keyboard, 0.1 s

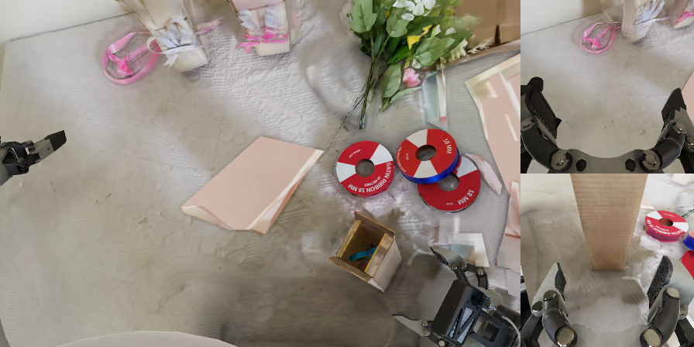R -25 786 74, -83 20 52, 53 0 85, 100. L -565 622 309, 21 55 81, 96 1 -26, 121. Camera 855, -29 91 29, 95 30 0

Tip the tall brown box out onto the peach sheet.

R> a3 f1 s1 x1
